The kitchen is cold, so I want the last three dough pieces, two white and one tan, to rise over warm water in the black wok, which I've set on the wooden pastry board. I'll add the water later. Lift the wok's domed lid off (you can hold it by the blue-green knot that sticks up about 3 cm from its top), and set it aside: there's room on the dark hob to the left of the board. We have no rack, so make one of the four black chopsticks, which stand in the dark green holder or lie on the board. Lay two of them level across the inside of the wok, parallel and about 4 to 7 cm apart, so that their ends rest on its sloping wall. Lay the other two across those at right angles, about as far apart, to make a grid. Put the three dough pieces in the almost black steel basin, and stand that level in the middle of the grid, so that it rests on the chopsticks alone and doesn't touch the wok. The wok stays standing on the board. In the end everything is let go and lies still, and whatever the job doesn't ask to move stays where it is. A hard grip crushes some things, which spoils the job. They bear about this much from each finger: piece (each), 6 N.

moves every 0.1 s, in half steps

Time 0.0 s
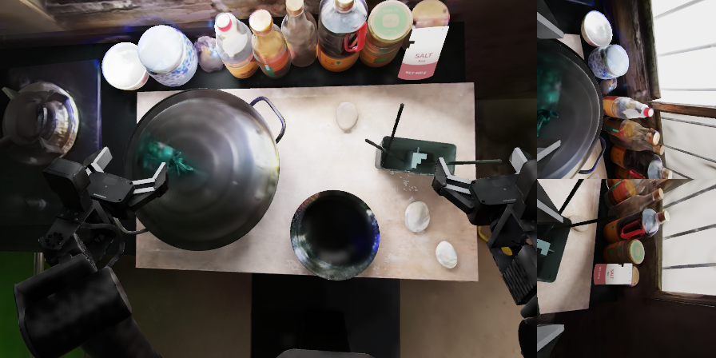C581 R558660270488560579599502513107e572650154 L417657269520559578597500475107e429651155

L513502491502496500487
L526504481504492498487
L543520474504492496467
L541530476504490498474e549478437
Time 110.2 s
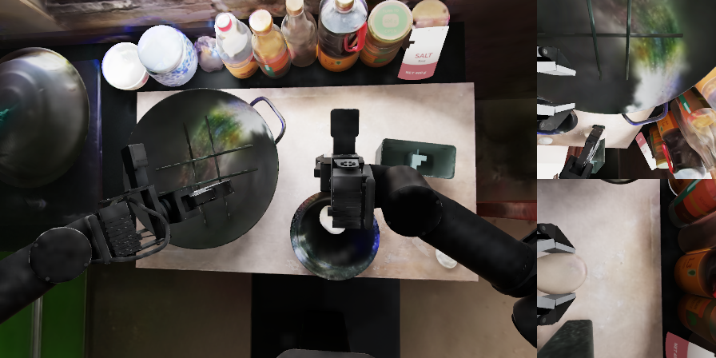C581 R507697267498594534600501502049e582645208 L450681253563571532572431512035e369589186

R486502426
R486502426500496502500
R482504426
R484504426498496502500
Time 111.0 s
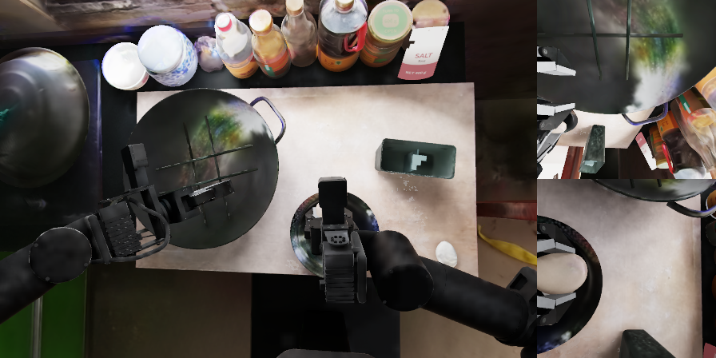C581 R501698238494594535600504506049e585649193 L450681253563571532572431512035e369589186

R484508424
R488526440498498502500
R491540453
R494542465498498500500
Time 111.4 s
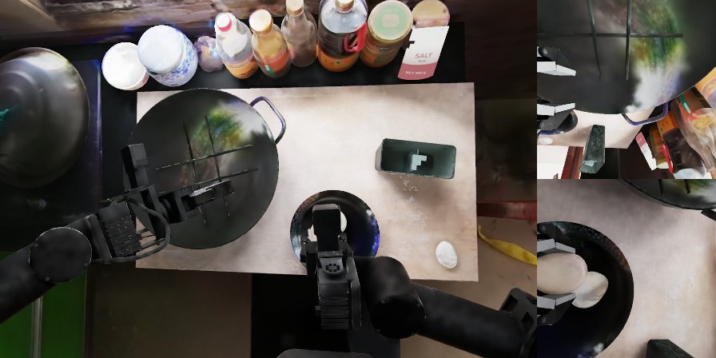C581 R499703228493594534600505508049e585650185 L450681253563571532572431512035e369589186

R495534471
R498520484e497504474
R499520492e495504475
R498522498
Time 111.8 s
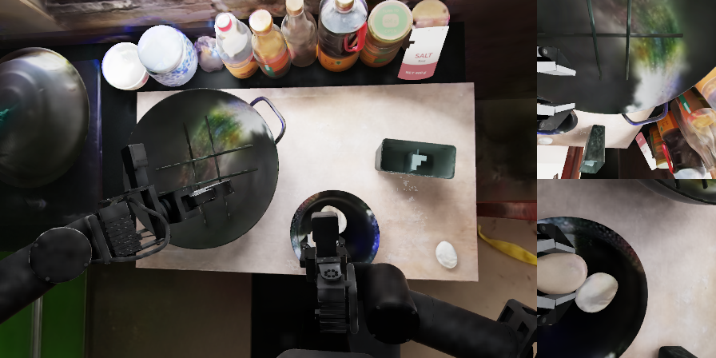C581 R499708225493594534600505508049e584651182 L450681253563571532572431512035e369589186

R500520498
R498516500
R498516500
R498514498
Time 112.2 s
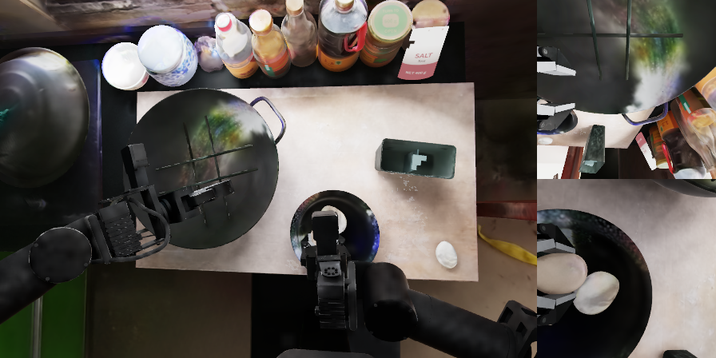C581 R499711225493594534600505508049e584651181 L450681253563571532572431512035e369589186

R498514498e494502483
R498514498e494502481
R498508498498500502514
R498502500500500502508
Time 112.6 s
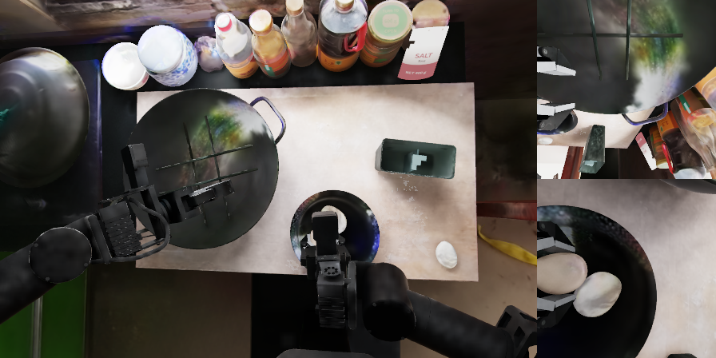C581 R499713225492594534600505508055e583651179 L450681253563571532572431512035e369589186

hold
hold
hold
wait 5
R500474500
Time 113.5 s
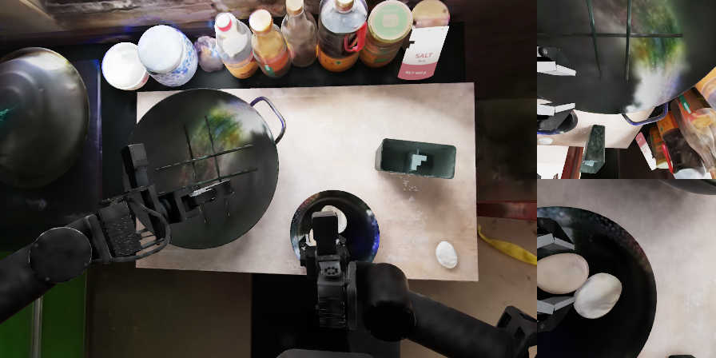C581 R498712225492594534600505508058e584651179 L450681253563571532572431512035e369589186

R500448500
R526430503500496500500
R554424504500494498500
R571452509502494498500e559474490
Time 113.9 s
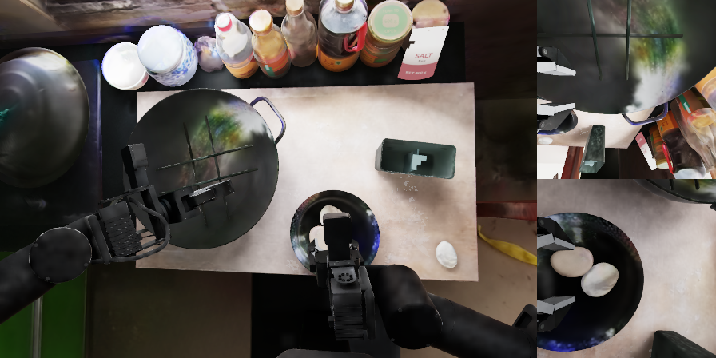C581 R505699225492594533599505511058e590648179 L450681253563571532572431512035e369589186

R572482507502492498500e562468484
R578496500498492496500
R550496501
R550498501500496498500
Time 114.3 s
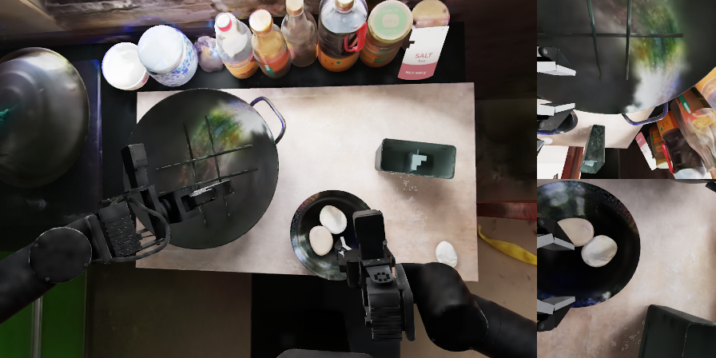C581 R518698226491594533599504515058e602642178 L450681253563571532572431512035e369589186

R561500496500492500500
R578502500500492496500
R553500497
R551500495500496498500e537460488
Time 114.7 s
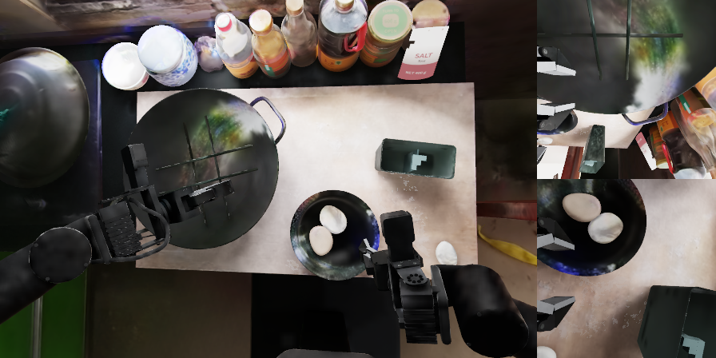C581 R530698225490594532598503519058e613632178 L450681253563571532572431512035e369589186

R561500490500494498500e550444485
R579502490501494494500
R551500491
R551500491498494498500
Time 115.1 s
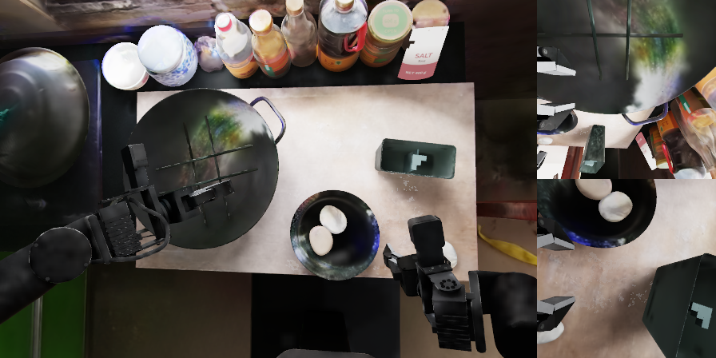C581 R541698224490594532597502523058e622620176 L450681253563571532572431512035e369589186

R560500486498492500500
R578502488501494494500
R552502487500496496500
R552504487498494498500
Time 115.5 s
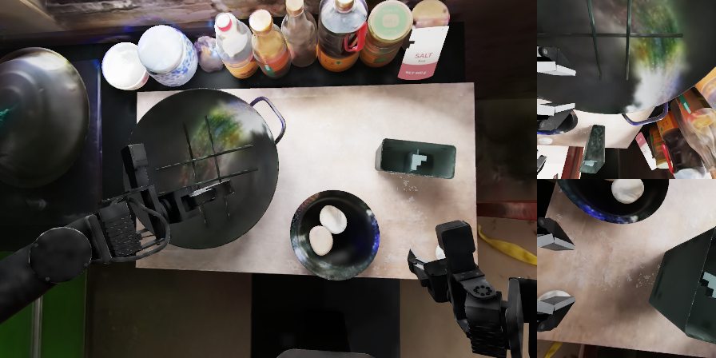C581 R553698222489594532596502527058e629606178 L450681253563571532572431512035e369589186

R554506487498494498500
R559508490501494494500
R548508487
R537508488
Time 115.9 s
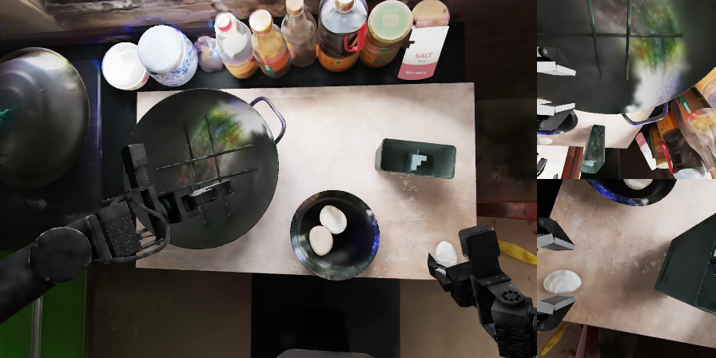C581 R562699221489594532595501530058e632595181 L450681253563571532572431512035e369589186

R523514490498498498500
R513520493
R509520495
R507518495
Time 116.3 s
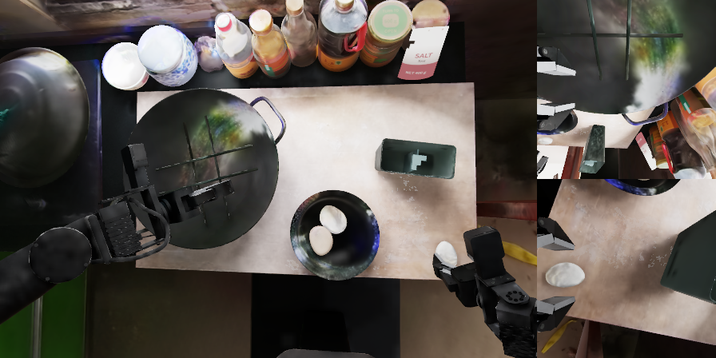C581 R565702220490594532595500531058e632594180 L450681253563571532572431512035e369589186

R507516495
R507514495
R504514496498498500500
R504514496
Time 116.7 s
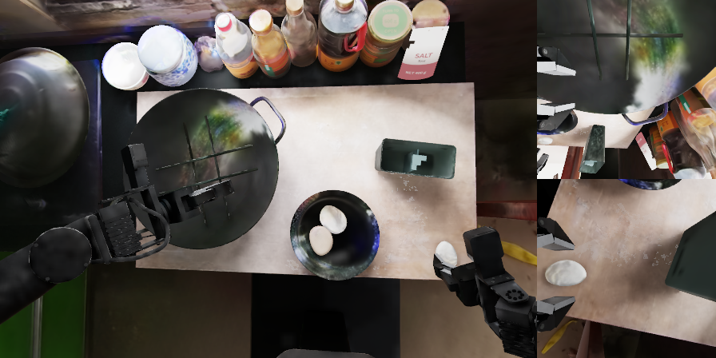C581 R566705219489594531595500531058e632595180 L450681253563571532572431512035e369589186

R504508498
R502502498
hold
hold
R500516496
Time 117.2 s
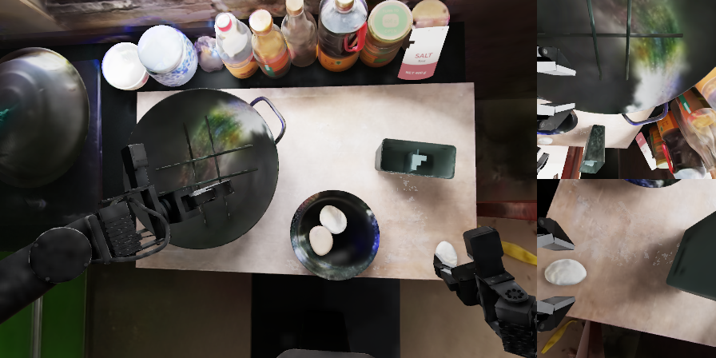C581 R566706219489594531595500532058e632596179 L450681253563571532572431512035e369589186

R500530496500496500500
R500530496
R500524498
R500520500
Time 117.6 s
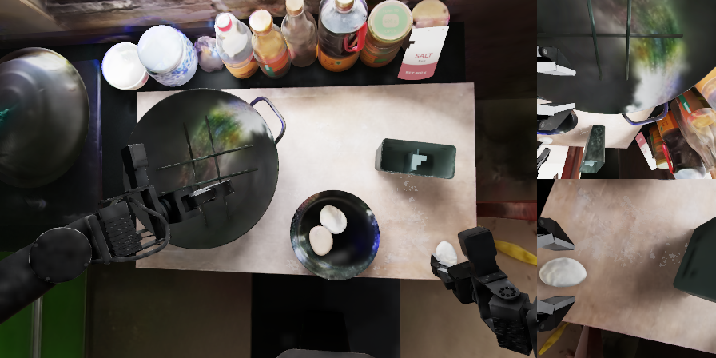C581 R566711219489594531594500533058e631601177 L450681253563571532572431512035e369589186

R500516500
R500514500
R500516498
R500516498
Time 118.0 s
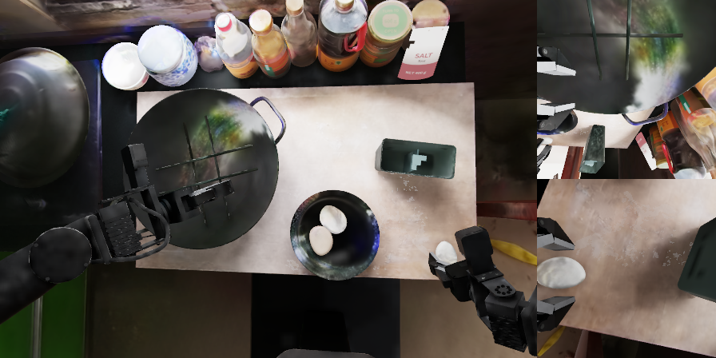C581 R566714219489594531594500533058e630603176 L450681253563571532572431512035e369589186

R500512500
R500506500498500500495
R502502500498498500495
R502502500500500500495
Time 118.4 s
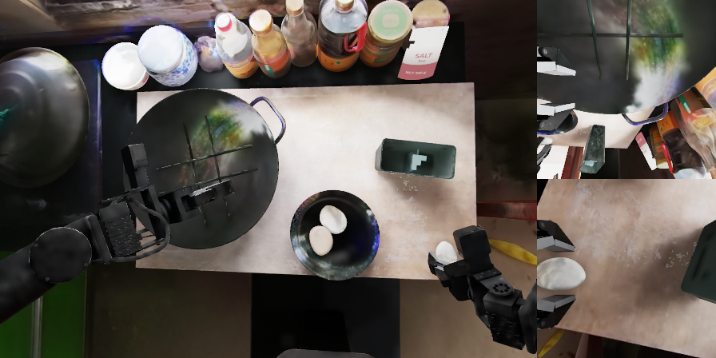C581 R566715219488595530594501534054e630604176 L450681253563571532572431512035e369589186

R502500500500500498495
R502500500500500498495
R500500500500500500495
R500500500500500500495
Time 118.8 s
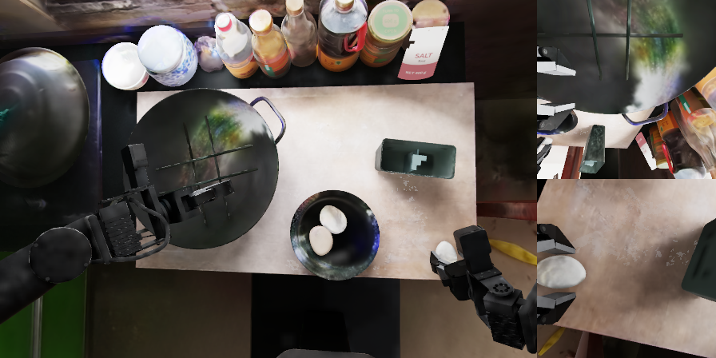C581 R566716219489595530594500534048e630604176 L450681253563571532572431512035e369589186

R500500500500500500495
R500500500500500500495
R500500500500500500495
R500500500500500500495
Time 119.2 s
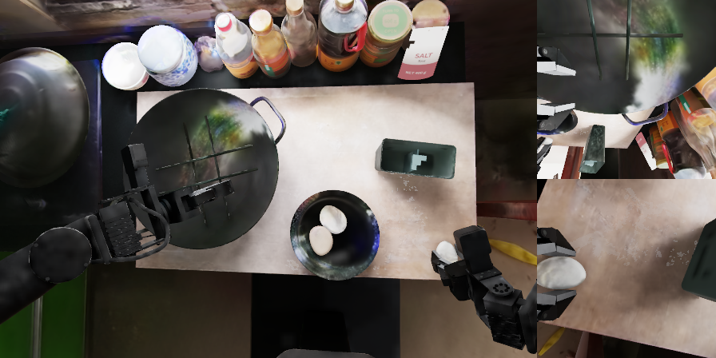C581 R566716219489595530594500534042e630604176 L450681253563571532572431512035e369589186

R500500500500500500495
hold
hold
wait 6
R500476500
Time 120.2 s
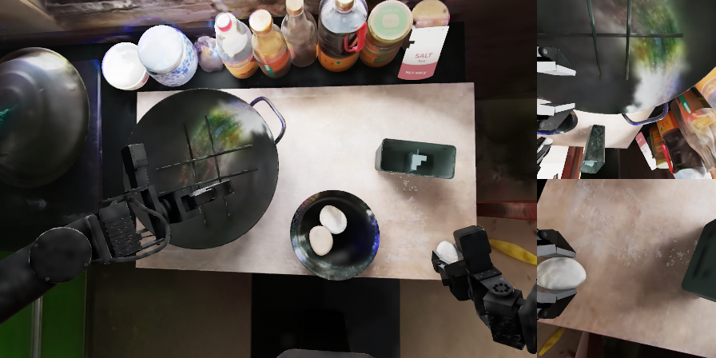C581 R566715219489595530594500533040e630603177 L450681253563571532572431512035e369589186

R500450500
R487424505502502500500
R473408507502506500500
R450436513500510502500
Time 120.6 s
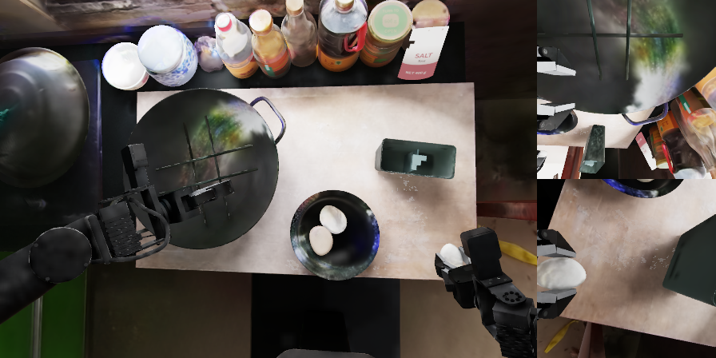C581 R563701219491595531596500530039e632597180 L450681253563571532572431512035e369589186

R436470519502514502500
R425482522502516504500
R422488518501516506500
R424494520503516506500
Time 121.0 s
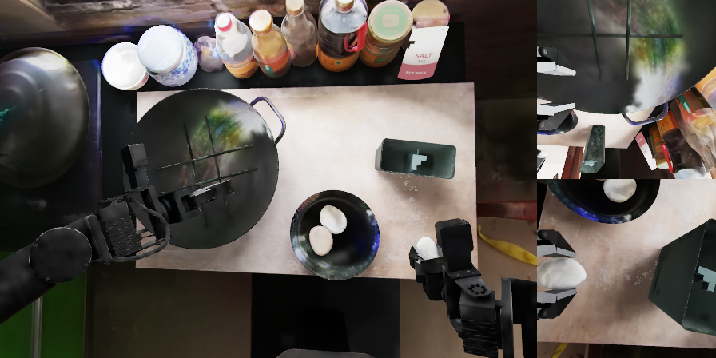C581 R549697223493594533598501518039e626612176 L450681253563571532572431512035e369589186

R422498514502518504500
R453500507500510504500e462562482
R449500503500510504500
R443502504500516500500
